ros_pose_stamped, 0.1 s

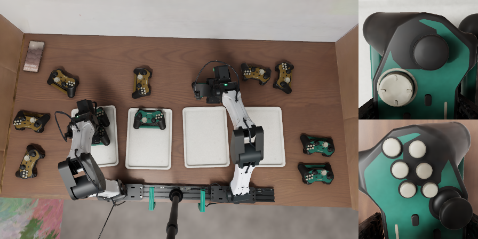R 473 -141 49, 25 21 -94, 97 2 26, 65. L 249 397 50, -12 30 -95, 99 12 -9, 63. Camera 142 8 1147, 17 -1 -99, 2 -100 1
right_pose: {position: {x: 0.4728, y: -0.1414, z: 0.0492}, orientation: {x: 0.679, y: 0.715, z: 0.165, w: 0.018}}
right_gripper: {position: 0.0647}
left_pose: {position: {x: 0.2494, y: 0.3966, z: 0.0501}, orientation: {x: -0.661, y: -0.733, z: -0.072, w: 0.146}}
left_gripper: {position: 0.0630}

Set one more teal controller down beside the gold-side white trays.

right_gripper: {position: 0.0243}
left_pose: {position: {x: 0.2500, y: 0.3969, z: 0.0505}, orientation: {x: -0.661, y: -0.732, z: -0.074, w: 0.147}}
left_gripper: {position: 0.0210}
